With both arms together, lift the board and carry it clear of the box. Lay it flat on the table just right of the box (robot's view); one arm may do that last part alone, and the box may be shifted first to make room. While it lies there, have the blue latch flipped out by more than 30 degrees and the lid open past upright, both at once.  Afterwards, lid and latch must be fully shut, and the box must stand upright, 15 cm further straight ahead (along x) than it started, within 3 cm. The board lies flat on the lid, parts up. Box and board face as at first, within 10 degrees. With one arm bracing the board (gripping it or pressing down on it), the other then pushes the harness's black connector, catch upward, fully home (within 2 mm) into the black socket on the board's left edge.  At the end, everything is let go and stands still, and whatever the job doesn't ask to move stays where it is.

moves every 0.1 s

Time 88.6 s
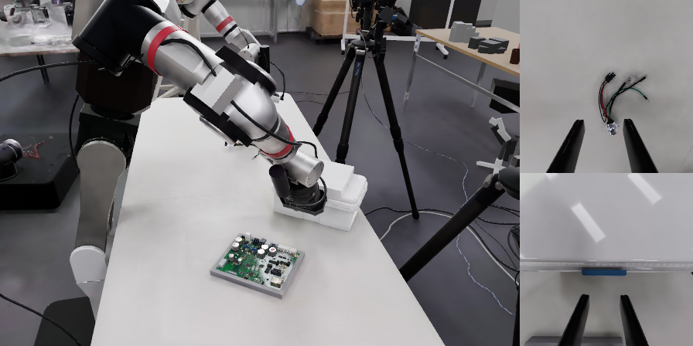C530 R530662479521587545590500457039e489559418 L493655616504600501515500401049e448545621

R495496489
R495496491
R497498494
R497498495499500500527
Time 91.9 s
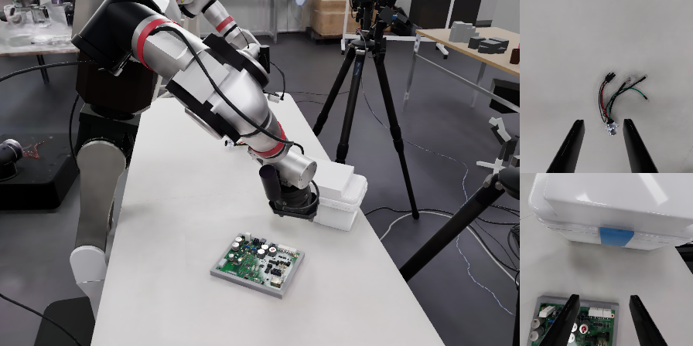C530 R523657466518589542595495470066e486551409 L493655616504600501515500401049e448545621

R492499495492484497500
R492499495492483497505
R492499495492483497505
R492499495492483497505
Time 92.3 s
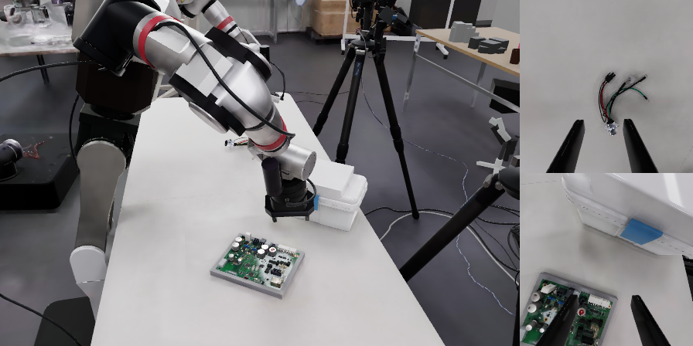C530 R519657464512593534599489495071e487549409 L493655616504600501515500401049e448545621

R492499495492483497500
R492499495492483497500
R492499495492483497500e500500499
R492498496492483497500e499501499
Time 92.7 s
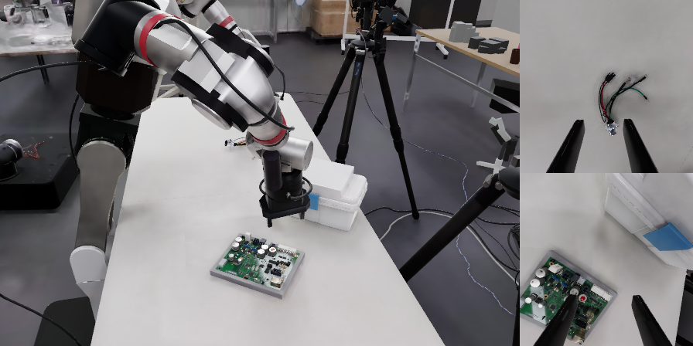C530 R516657462509596525596486522072e488548410 L493655616504600501515500401049e448545621

R492499496492484497500
R492499495492483497506
R492499496492483497506
R491499496492483497505
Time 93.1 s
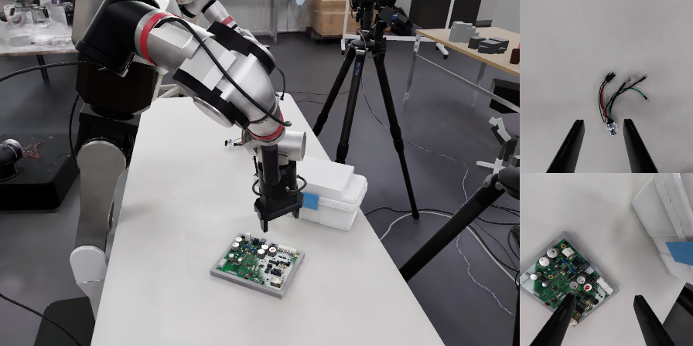C530 R512656459508598515587486546078e489547411 L493655616504600501515500401049e448545621

R491499497493483497500
R495500499496490499500
R496500499496491499500e498506499
R495499498494489498500e497506498
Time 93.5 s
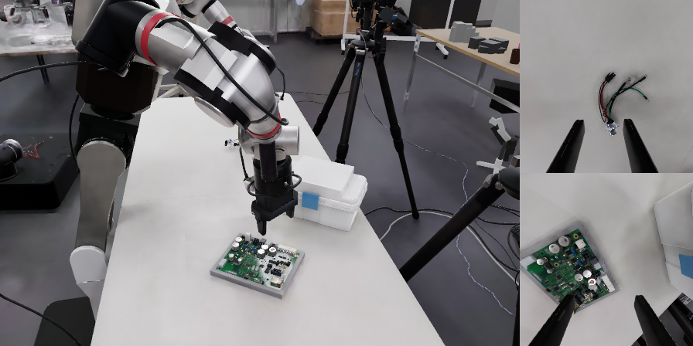C530 R510656457509599508577488562079e489547411 L493655616504600501515500401049e448545621

R493500499495490498500
R494500499496490498500
R494500498496490499500
R495500498496491499500
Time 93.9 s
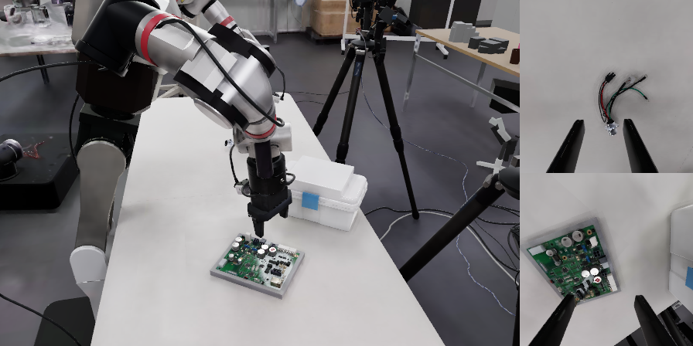C530 R508656456510599503568491573079e489548411 L493655616504600501515500401049e448545621

R497499499496492499500
R497500500497493499506
R497499500497493498506e497506498
R497500499497493499500e496506497
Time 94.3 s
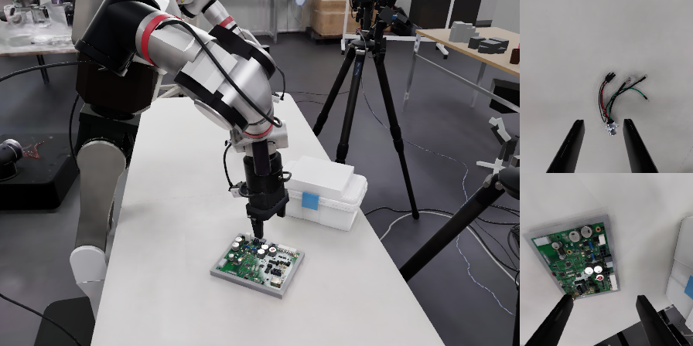C530 R506656455512599499559494581085e489549411 L493655616504600501515500401049e448545621

R496500500498495500500
R498500499498496499500
R497500500498495499500
R497501500498496500500
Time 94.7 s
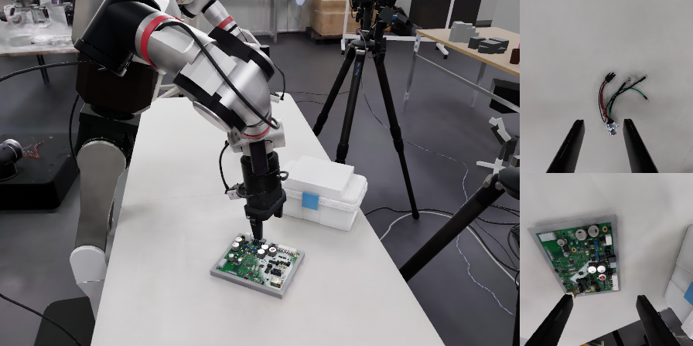C530 R505656454513599497554496584085e489549411 L493655616504600501515500401049e448545621

R497500500498497500500
R498499500498496499500
R498500501498495499500
R498500501498495499500
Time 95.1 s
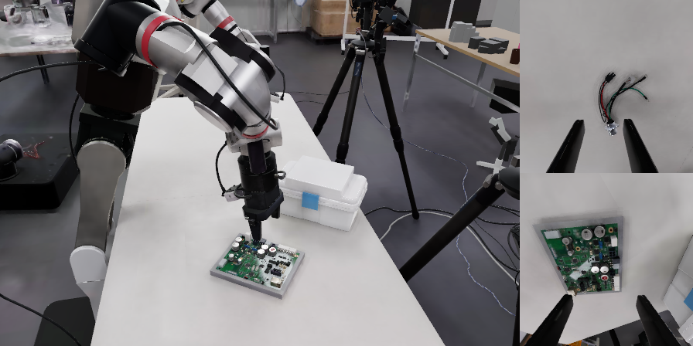C530 R504656454514599494549498587085e489550412 L493655616504600501515500401049e448545621

R498500500498495499500e497504498
R498500500498495499500e496505497
R497500500499496500500
R498500500499496500500
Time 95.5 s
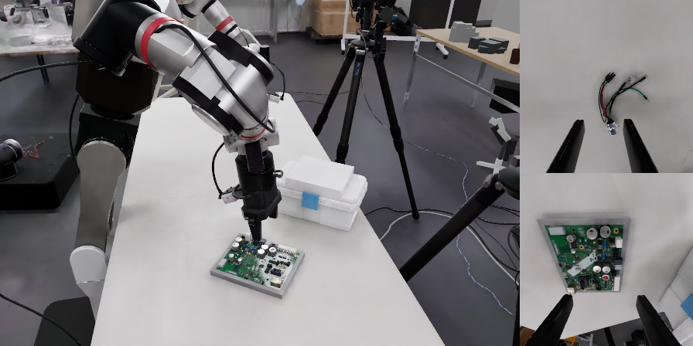C530 R504656454515599493543500590085e488551411 L493655616504600501515500401049e448545621

hold
hold
hold
hold
R500504501 L500505501500500501484
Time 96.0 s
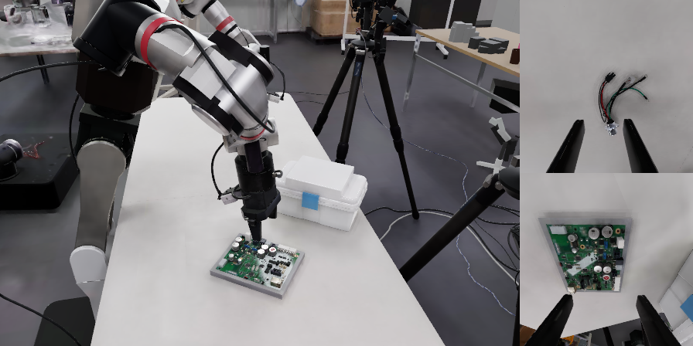C530 R504656454516598493542500591085e488551411 L493655616504600501515500401047e448545621

R500509501 L500511502500500503484
R500512500 L499515502500500504490
R500512499 L500515503499500504500
R500512500 L500514503499500504500
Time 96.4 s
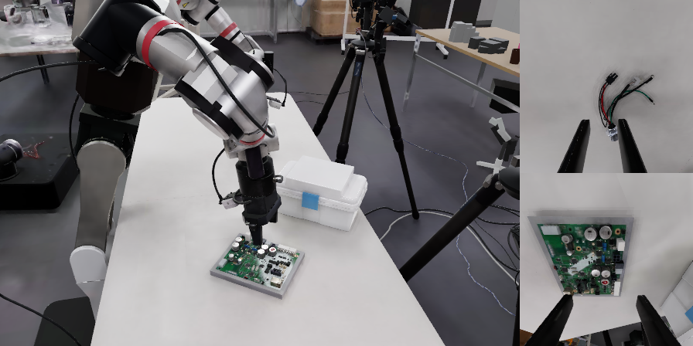C530 R504660454516598493542500591085e488554413 L494660617498600500514500401034e451550618

R500512500 L500514504500500503500
R500512500 L499514503500500503500
R500511499500500500495 L499512502500499503489
R499510499500500500495 L500511502499499503489
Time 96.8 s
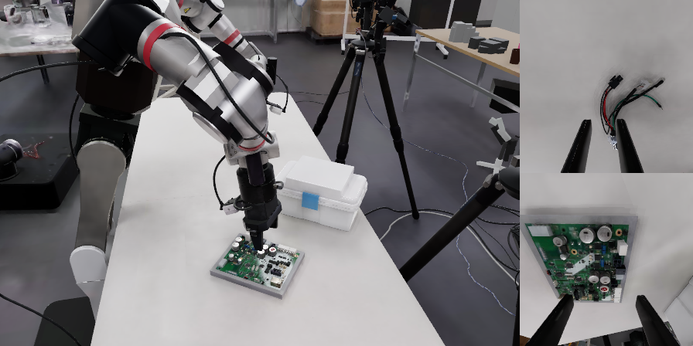C530 R505664454516598493542500591082e488557414 L494666618494600499514500401028e454556614

R499509500 L500510502499500502494
R499508500e496509500 L499509502500500502500
R499508500e495508500 L499508501
R500507500 L499508501500500502500
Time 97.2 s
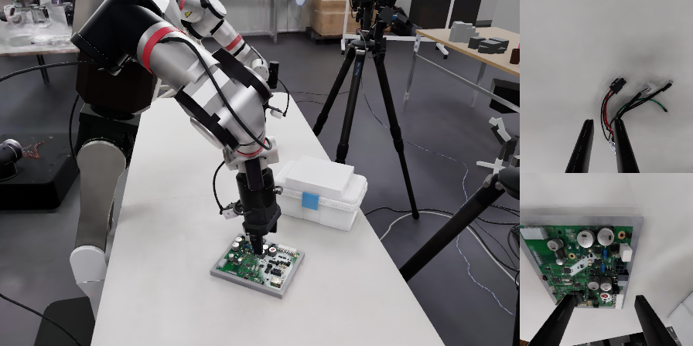C530 R504668454516598493542500591081e487560415 L494669618492600499514500401025e455560610

R501506500 L499507502
R500505500 L500506501
R499503500 L499504501
R499504500 L499504500
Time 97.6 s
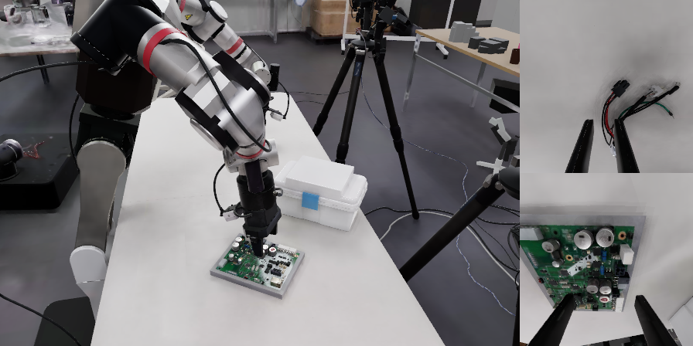C530 R505669454516598493542500591081e486561415 L494671619491600499514501401025e456563608

R500505500 L499504500
R500505500 L499504499
R499505500 L499504500
R499504500 L499504500
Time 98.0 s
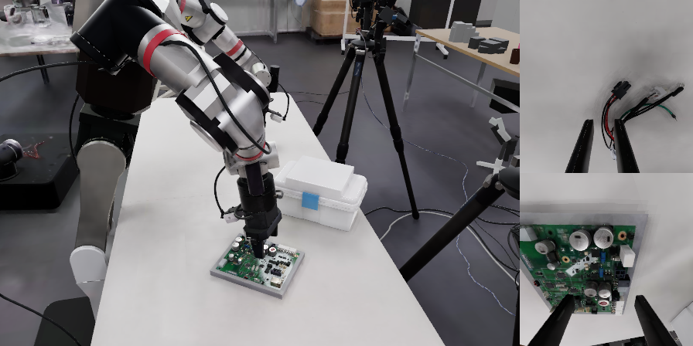C530 R505671454516598493542500591081e486562416 L493673619491600499514501401025e456565607

R499504500 L499504500
R499503500 L500503500
R499504500 L500502500
R499504499 L500502500
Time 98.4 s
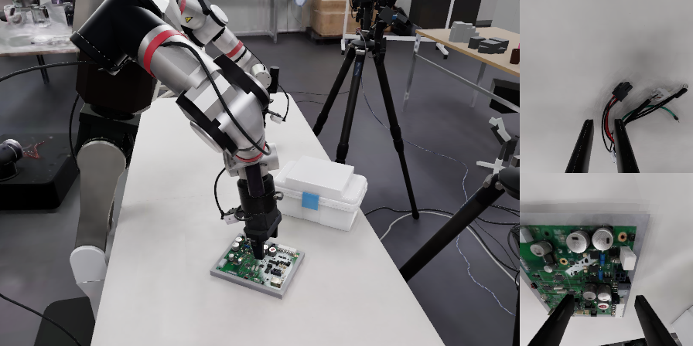C530 R505672454516598493542500591081e486563417 L493674619491600499514501401025e457566606

R499504499 L499503500
R499503500 L499503500
R499503500 L500503500
R499504500 L500503500
